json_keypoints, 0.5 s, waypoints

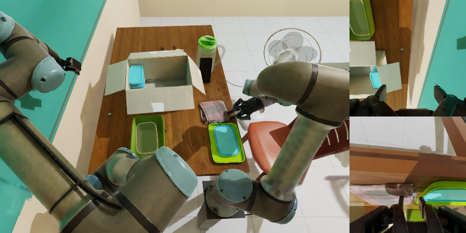R 424 -380 40, -9 82 -56, -99 -11 0, 31. L 375 330 436, 48 3 -88, -3 100 1, 88. Camera -191 -40 950, 56 -3 -83, -5 -100 0
{"right": {"points": [434.4, -478.4, 107.9, 449.3, -377.0, 40.5, 398.7, -382.4, 40.4]}, "left": {"points": [317.7, 327.1, 541.2, 373.7, 383.9, 436.7, 377.0, 276.4, 435.4]}}

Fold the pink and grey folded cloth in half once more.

{"right": {"points": [433.7, -473.2, 91.3, 448.5, -371.7, 24.0, 397.7, -377.1, 24.0]}}
